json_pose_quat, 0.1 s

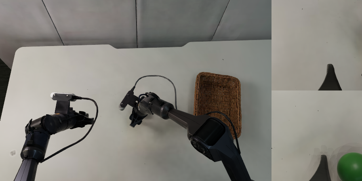R 367 42 24, 20 18 -96, 84 -54 7, 65. L 294 259 202, 44 -24 -86, -17 -97 18, 42. Camera 4 50 1036, 42 0 -91, -2 -100 -1
{"right": {"position": [0.367, 0.042, 0.024], "rotation": [0.034, -0.866, -0.480, -0.131], "gripper": 0.065}, "left": {"position": [0.294, 0.259, 0.202], "rotation": [0.110, 0.963, -0.063, 0.237], "gripper": 0.042}}

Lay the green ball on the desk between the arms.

{"right": {"position": [0.366, 0.040, 0.029], "rotation": [0.033, -0.866, -0.482, -0.130], "gripper": 0.066}}
